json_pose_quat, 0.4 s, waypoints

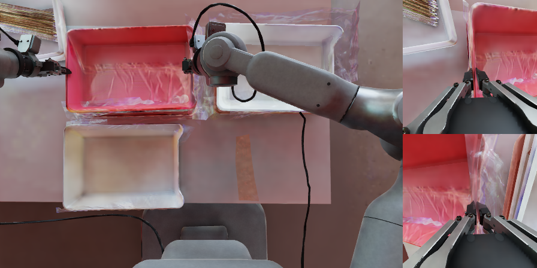R 524 41 104, 13 23 -96, 3 -97 -23, 8. L 512 409 129, 14 -24 -96, 3 -97 25, 8. Camera 296 14 933, 4 0 -100, 0 -100 0
{"right": {"position": [0.524, 0.041, 0.104], "rotation": [0.117, -0.991, -0.008, -0.066], "gripper": 0.008}, "left": {"position": [0.512, 0.409, 0.129], "rotation": [0.125, 0.989, 0.026, 0.070], "gripper": 0.008}}

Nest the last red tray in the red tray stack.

{"right": {"position": [0.525, 0.042, 0.095], "rotation": [0.118, -0.991, -0.006, -0.065], "gripper": 0.000}, "left": {"position": [0.514, 0.407, 0.120], "rotation": [0.126, 0.989, 0.024, 0.070], "gripper": 0.000}}
